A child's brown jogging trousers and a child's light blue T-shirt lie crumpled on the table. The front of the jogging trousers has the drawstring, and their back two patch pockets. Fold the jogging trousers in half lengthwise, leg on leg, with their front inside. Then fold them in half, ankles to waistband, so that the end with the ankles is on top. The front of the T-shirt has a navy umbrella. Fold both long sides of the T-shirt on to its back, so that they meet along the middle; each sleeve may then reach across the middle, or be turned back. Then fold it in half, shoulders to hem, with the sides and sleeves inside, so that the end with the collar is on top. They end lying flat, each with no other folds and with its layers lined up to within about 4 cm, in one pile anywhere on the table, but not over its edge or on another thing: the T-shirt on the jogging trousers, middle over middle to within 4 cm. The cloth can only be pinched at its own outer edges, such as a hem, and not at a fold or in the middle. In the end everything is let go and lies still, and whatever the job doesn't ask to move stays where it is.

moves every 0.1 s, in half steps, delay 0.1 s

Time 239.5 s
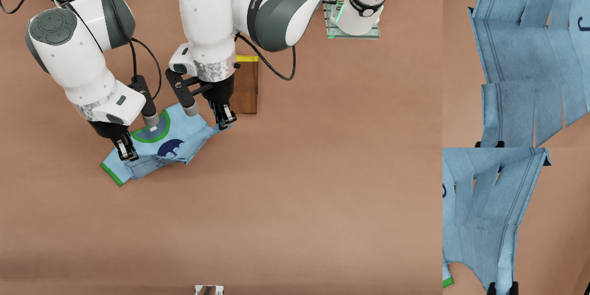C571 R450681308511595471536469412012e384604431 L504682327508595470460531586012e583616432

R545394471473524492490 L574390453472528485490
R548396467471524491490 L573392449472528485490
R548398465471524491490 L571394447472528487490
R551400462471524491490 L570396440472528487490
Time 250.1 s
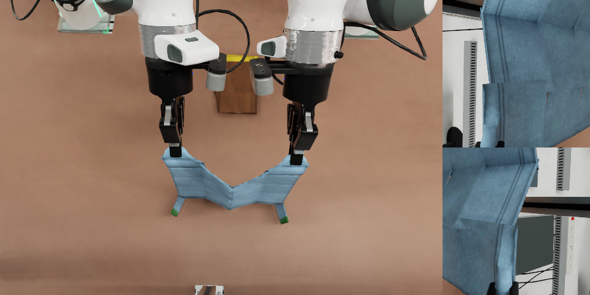C571 R480646300500573432498432427012e399609433 L537645295498571429501571571012e606600440

R485512607495504503490 L518520625
R484508609496504501490 L518518628
R485508607496504501490 L518518628
R483508605496504501490 L518520628
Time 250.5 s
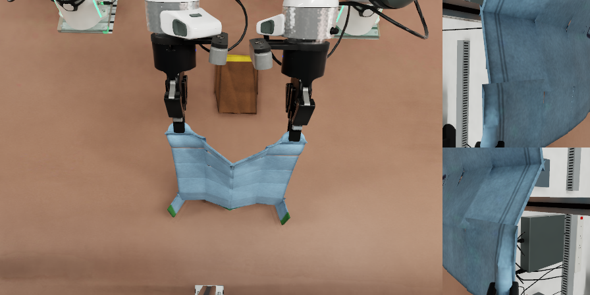C571 R481648314499574433499433426012e395602441 L537647308498570429501571570012e612595448

R484508597494504501490 L516520624
R486508585494504501490 L518520614
R486506573494504501490 L518518602
R486502548494504501490 L518514578
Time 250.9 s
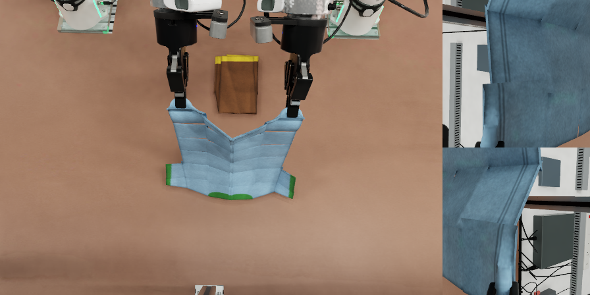C571 R481650327499574433498433426012e390598449 L537648321496571429500571571012e619593455

R488500539492504501490 L517512568
R489498531492504501490 L515510559
R491498529492504501490 L513510557
R494496527494504501490 L513510557
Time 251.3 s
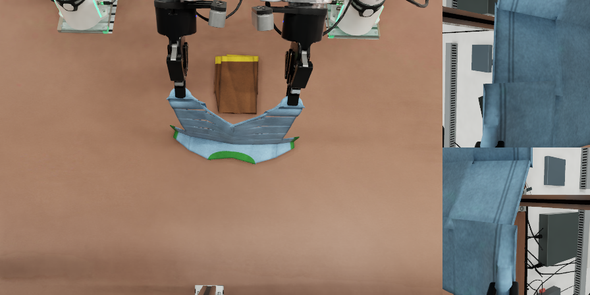C571 R480651333499574433498433426012e388596453 L538649327496571430500570571012e623592458

R492494525494504501490 L513508555
R492492525492504501490 L514508553
R490492525492504501490 L514508553
R490492525492504501490 L514508551
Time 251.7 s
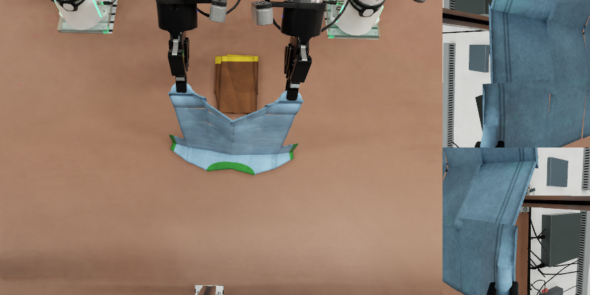C571 R481652336499574433498433426012e387595454 L538650330496571430500570571012e625591460

R491492519494504501490 L513506545
R490492511494504501490 L514506539
R491490507493504503490 L513504534
R491492505494504501490 L513506532
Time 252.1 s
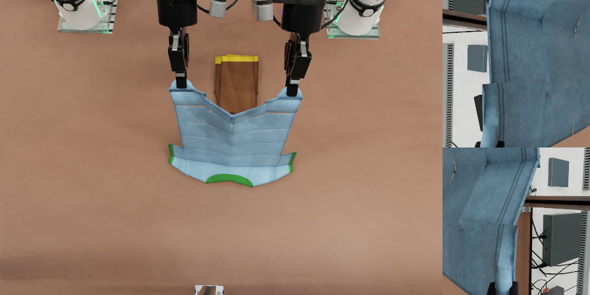C571 R481652338499574433498433426012e386595455 L538650333496571430500570571012e626591461

R491492505494504501490 L511506530
R491492505494504501490 L511506530
R491492505494504501490 L512504528
R493494505 L509500520
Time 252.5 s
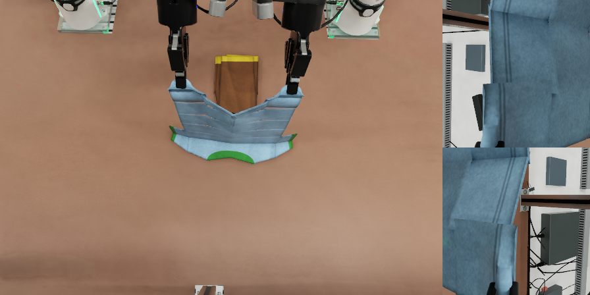C571 R480651338499573432498432427012e386594456 L539651335496571430501570572012e627591462

R493496503 L506500511
R494498501
R496500497 L501502496
L497502493
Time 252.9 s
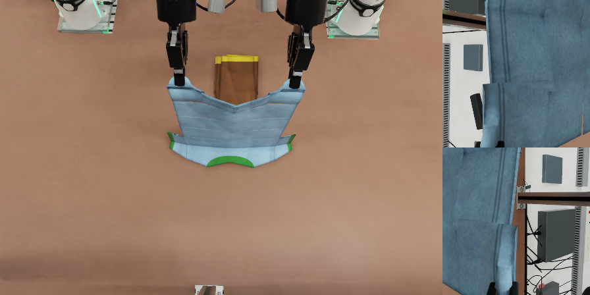C571 R479651339498572431497431428012e385594457 L540650337495572430501570572012e629591464

L497500491
L497500491
L497500491
L497500491
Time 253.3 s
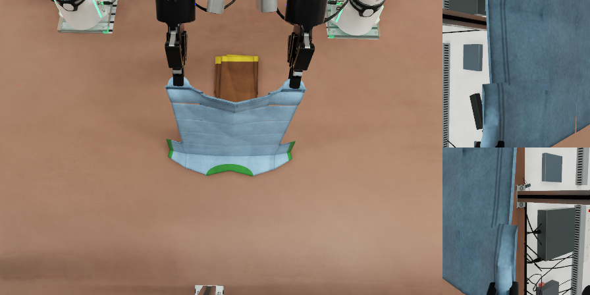C571 R479651339498572431497431428012e385594457 L540651337495572430501570572012e629591464

L497500491
L495500493
L495500493
L495500493
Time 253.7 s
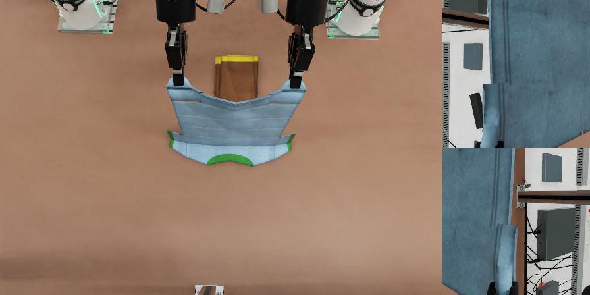C571 R479651339498572431497431428012e385594457 L540651337495572430501570572012e629591464

L495498493
L495498495
L494498497
L496498499
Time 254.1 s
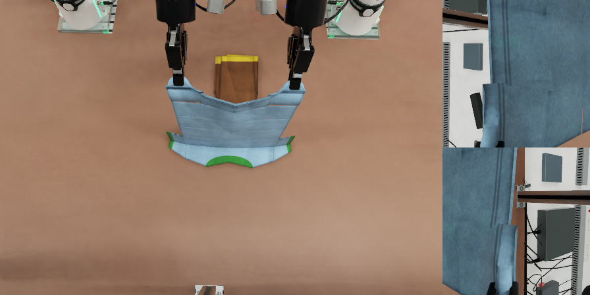C571 R479651339498572431497431428012e385594457 L540651337496572430501570572012e629591464

hold
hold
hold
hold
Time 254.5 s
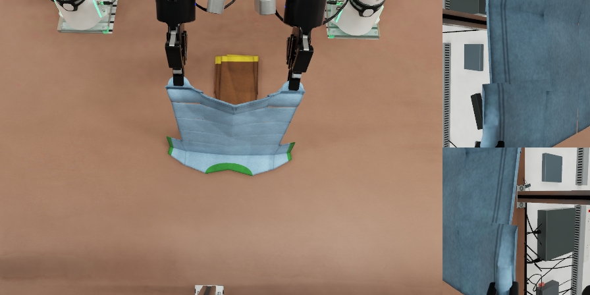C571 R479651339498572431497431428012e385594457 L540651336496572430501570572012e628591463

hold
hold
hold
hold
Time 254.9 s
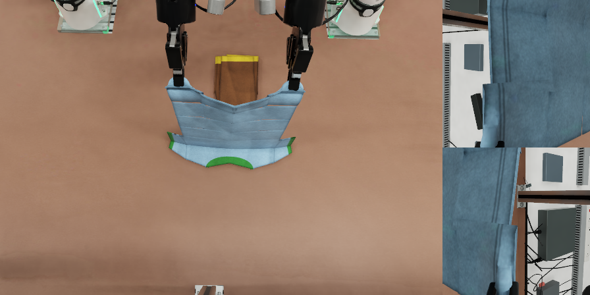C571 R479651339498572431497431428012e385594457 L540651336496572430501570572012e628591463

hold
hold
hold
hold
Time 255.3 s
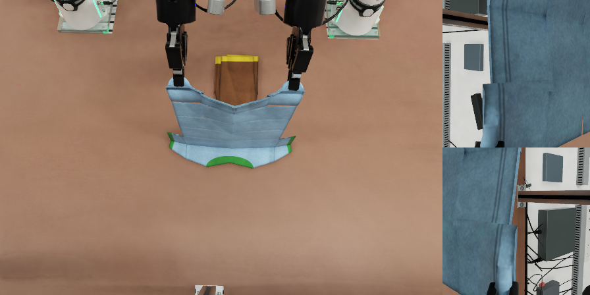C571 R479651339498572431497431428012e385594457 L540651336496572430501570572012e628591463

hold
hold
hold
hold
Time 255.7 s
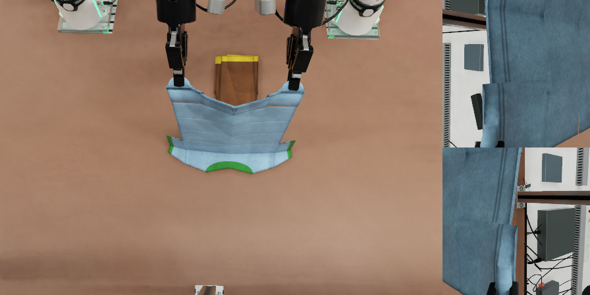C571 R479651339498572431497431428012e385594456 L540651336496571430501570572012e628591463

hold
hold
hold
hold
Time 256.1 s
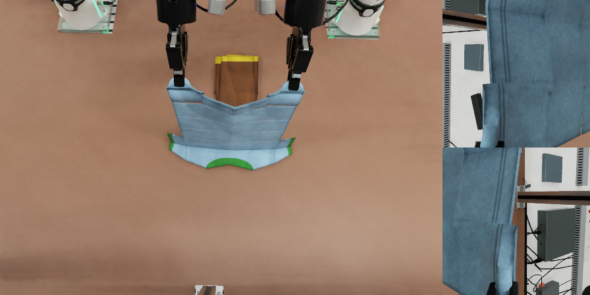C571 R479651339498572431497431428012e386594456 L540651336496571430501570572012e628591463

hold
hold
hold
hold
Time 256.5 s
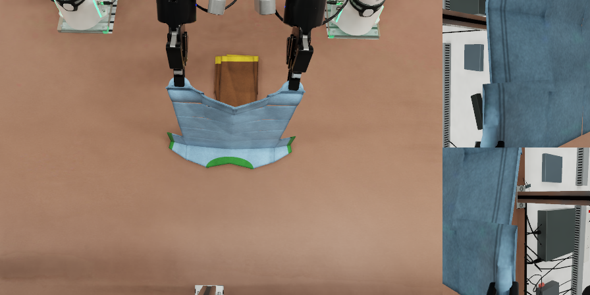C571 R479651339498572431497431428012e386594456 L540651336496571430501570572012e628591463

hold
hold
hold
hold
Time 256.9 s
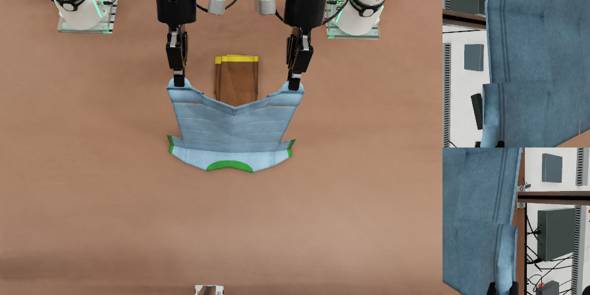C571 R479651339498572431497431428012e386594456 L540651336496571430501570572012e628591463

hold
hold
hold
hold
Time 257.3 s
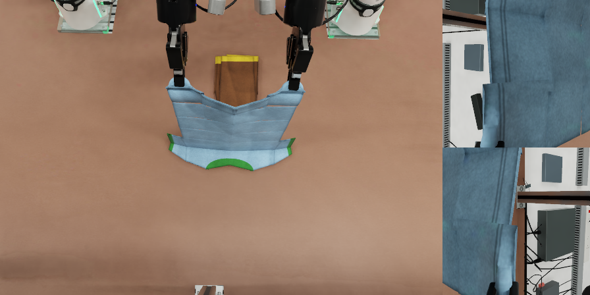C571 R479651339498572431497431428012e386594456 L540651336495572430501570572012e628591464

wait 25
R500502502 L500502502
R499502506 L499504504
R500508512 L500508510
R501512518 L502512514
R500520526498500502490 L502518525498500500490
R499526534 L503520531496500499490
R497534546496502499490 L506524537492500499490
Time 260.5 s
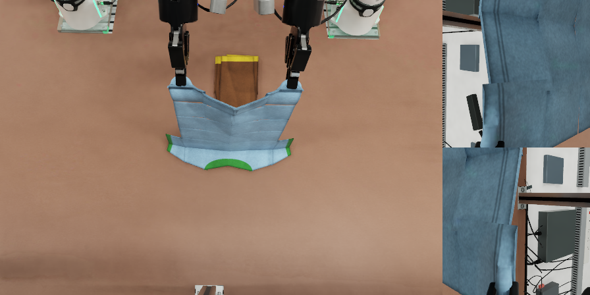C571 R480652340498572431499431428012e386594457 L539653339495572431501569572012e629591464

R493538554494502497490 L509526542490500498490
R490540563492502497490 L511532546490500498490
R489542569492502497490 L512536551490500498490
R486546573493502495490 L512538553490500498490
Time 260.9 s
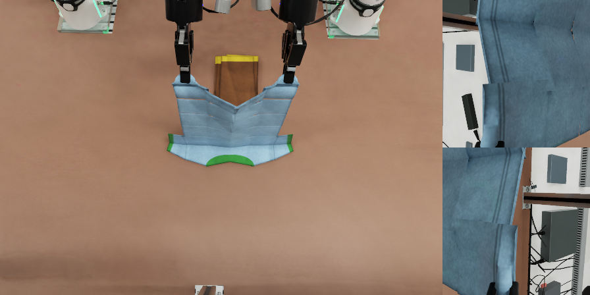C571 R482658345497570429500429430012e386594458 L539658346496571430500570571012e631591467

R488548575493502495490 L511542555490500498490
R486552575493500495490 L511544557490502498490
R486554573495500495490 L511546555490502498490
R486556573495500495490 L511548555490502498490
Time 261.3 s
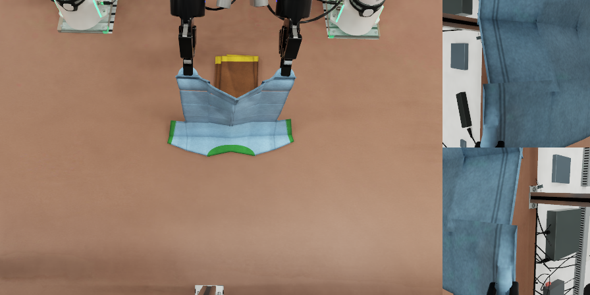C571 R482665354496568427499427432012e384593461 L539666354496569428500572569012e634591470

R486556573495500495490 L512548553488502500490
R487556571493500495490 L512548553488502500490
R487556571493502495490 L510546552488502500490
R487556571493502495490 L510546552490502500490
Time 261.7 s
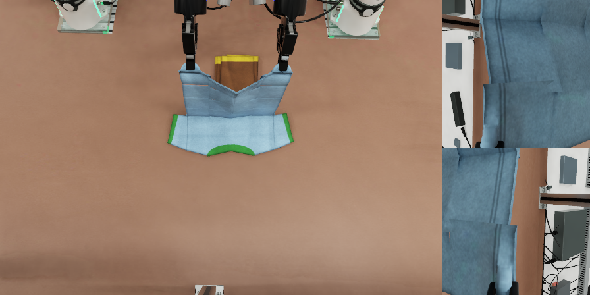C571 R482674363497566425500425434012e383593463 L540676363496567426500574567012e635591473

R487556571493502495490 L510544552490502500490
R485554570492502497490 L510542550488500500490
R483554570492502497490 L508542550488500500490
R481556570492502499490 L508544552488500500490
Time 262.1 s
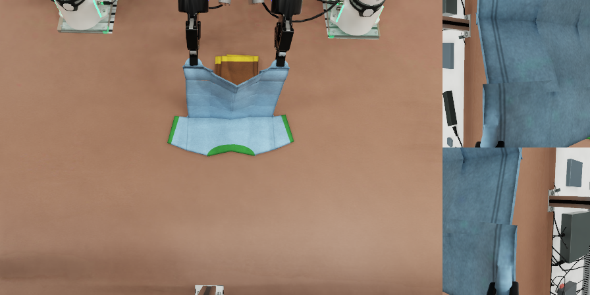C571 R483684373498564423499423436012e384593465 L540685373496565424500576565012e635591475

R483558570492504499490 L510544552488500500490
R482562572492504499490 L509546556486502498490
R486568573492504499490 L507548558486502498490
R489570569492502497490 L503548557486502500490
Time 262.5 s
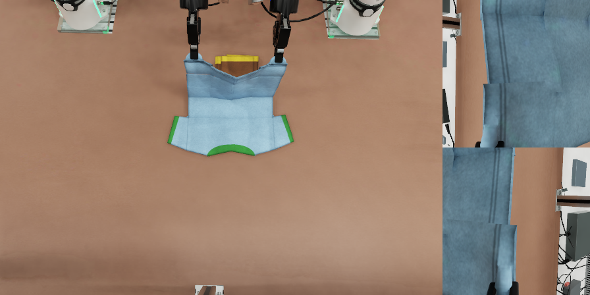C571 R483692383498562421500421438012e385593466 L542695382496563422500578563012e635591476

R491574567492504499490 L499550559486502500490
R493576568492504499490 L497552558486502500490
R493574566492504499490 L493554556488502500490
R495576566492502499490 L491560557488502498490
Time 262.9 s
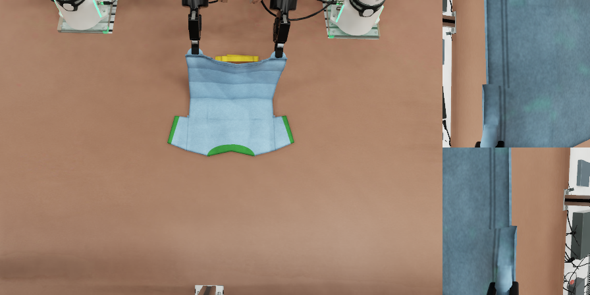C571 R482702393498559419500419441012e388593466 L544703392496559420500580559012e633591478

R495576566492502499490 L488562559488502498490
R494574564492504499490 L485562556488502498490
R493576566492504499490 L483566558488504500490
R493576568492504499490 L483568558490504500490
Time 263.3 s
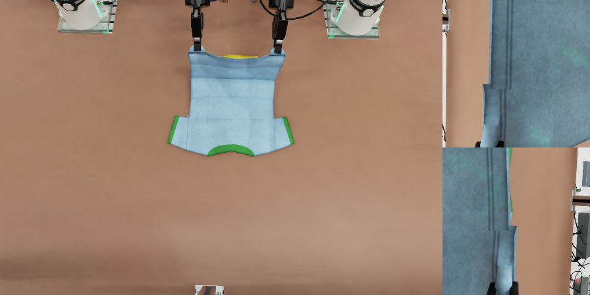C571 R483712403498556417500417444012e395596465 L545713402497556417499583556012e628591476

R493576566492502499490 L483566558490504500490
R495576566492502499490 L484568558490504498490
R496576564492502497490 L482568560488504498490
R498574562492502497490 L480568560488504500490
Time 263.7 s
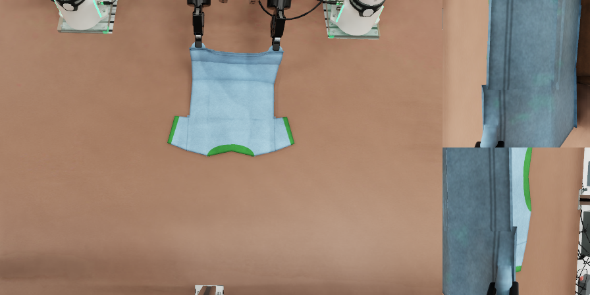C571 R482722413497553415500415447012e402599463 L546723411497554416499584554012e619592473

R501578559494502497490 L476574559490504500490
R503582555494504497490 L471578556494504501490
R504580551 L470578550496504499490
R502562537 L470560534
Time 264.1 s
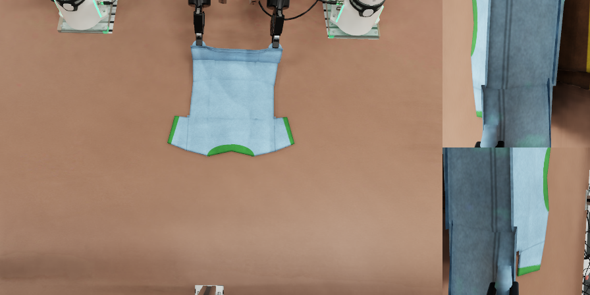C571 R482732422498551414500414449012e411604463 L547733420497551414499586551012e607594469

R503556531 L470554525
R500546524 L470546522496504501490
R498542522 L471540520494504501490
R499538520 L472536520494506501490
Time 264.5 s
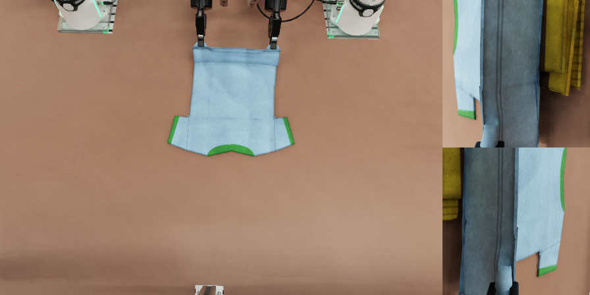C571 R483740427497551414499414449012e418609462 L547740424498552414500586552012e597597466

R497532518 L473532518494506501490
R497528516 L473528516496506501490
R496526514 L474526512496506501490
R496524514 L474524510496506501490
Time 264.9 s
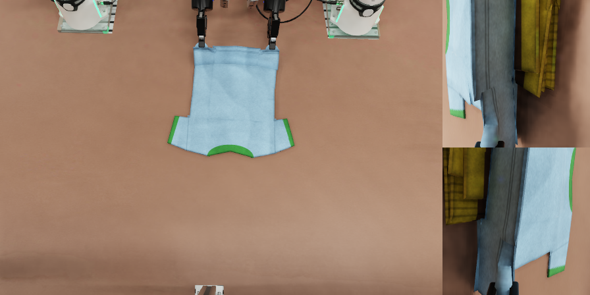C571 R483744429497551414499414449012e421612462 L546744427498551414500586551012e592600465

R496524514 L476524510496506501490
R496522514 L476522510496506501490
R494518509 L477518506495504503490
R495512505 L475512504495504503490
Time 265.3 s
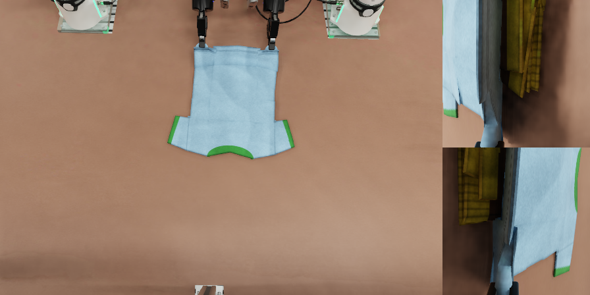C571 R484747431497551414499414449012e423613462 L546747428498552414500586552012e589601464

R493508503 L475508502493506503490
R493506503 L476506500494506501490
R493506503 L476504500494506501490
R493506503 L476506500496506501490
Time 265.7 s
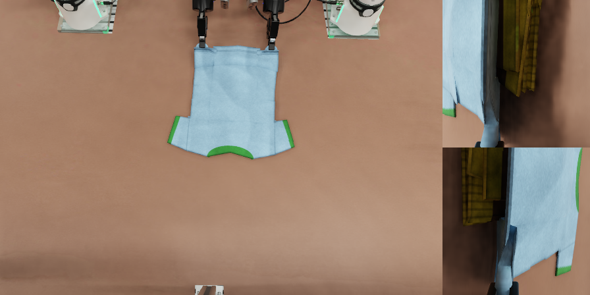C571 R484748431497551414499414449012e424614462 L546747429498551414500586551012e588602464

R495506503 L480506501496504501490
R498502502 L486506500
R498500502 L492506499
L496502497
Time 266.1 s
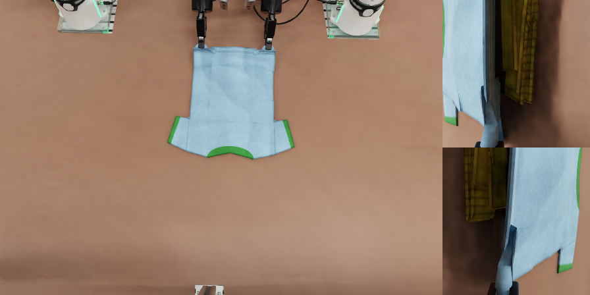C571 R483748431497550413498413450012e424615462 L543748429495549413500587549012e586603464

hold
L503496496
L502496498
L502496500
